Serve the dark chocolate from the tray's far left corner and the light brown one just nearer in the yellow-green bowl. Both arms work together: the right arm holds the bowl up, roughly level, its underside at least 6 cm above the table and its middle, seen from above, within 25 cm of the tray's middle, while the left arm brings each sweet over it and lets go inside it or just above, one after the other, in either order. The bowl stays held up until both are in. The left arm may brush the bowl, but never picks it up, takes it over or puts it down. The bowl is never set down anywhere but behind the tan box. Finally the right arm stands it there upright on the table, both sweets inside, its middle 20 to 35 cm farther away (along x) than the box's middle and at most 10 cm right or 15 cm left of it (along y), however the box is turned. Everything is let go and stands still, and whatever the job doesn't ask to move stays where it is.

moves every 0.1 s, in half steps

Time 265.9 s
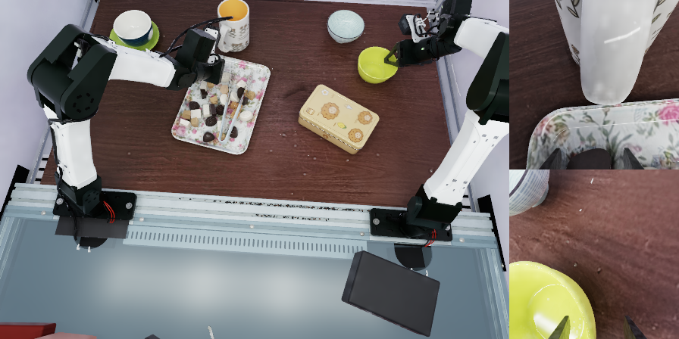C570 R609686410462584540592529527041 L477690408524569568594501467048

R500498500500500500490 L498504496498500501490
R500498500500500500490 L499502498498500501490
R500498500500500500490 L499502498498500501490
R500498500500500500490 L503498501500500500490
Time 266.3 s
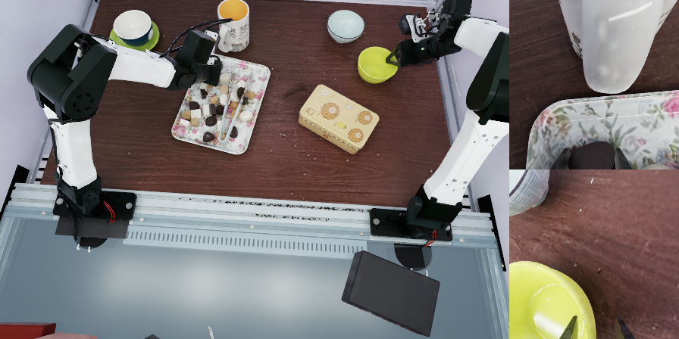C570 R609686410462584540592529527028 L476691407522571567594502466035

R500498500500500500490 L505492507503500497490
R500498500500500500490 L505492507503500497490
R500498500500500500490 L505492507503500497490
R500498500500500500490 L507492506503500497495
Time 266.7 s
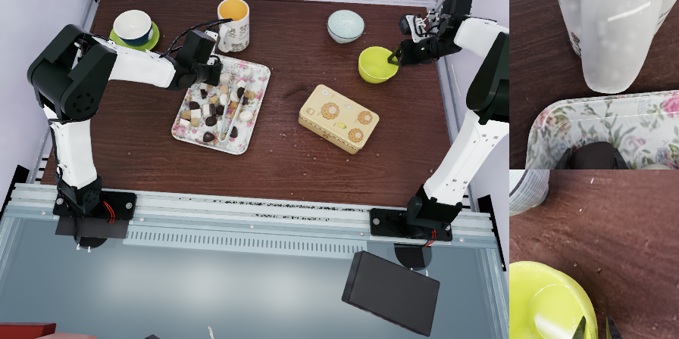C570 R609686410462584540592529527016 L476691407523571567594502466032

R500498500500500500492 L505492507503500497495
R500498500500500500494 L505492507504500498495
R500498500500500500495 L505492507504498498505
R500498500500500500495 L505492507
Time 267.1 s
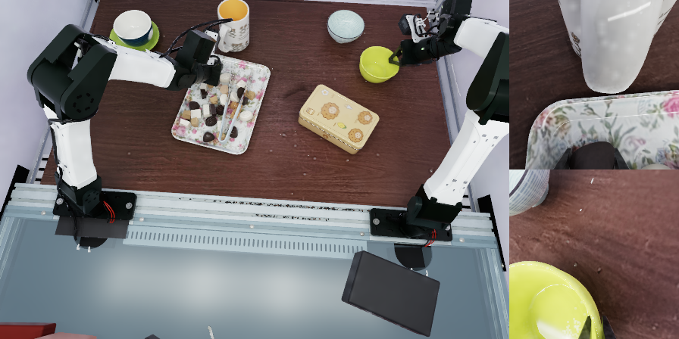C570 R609686410462584540592529527008 L476691407523571567594502466032

R500498500500500500495 L505492507
R496484500500500500505 L505484507
R491472499 L506478508
R480440498 L506462510
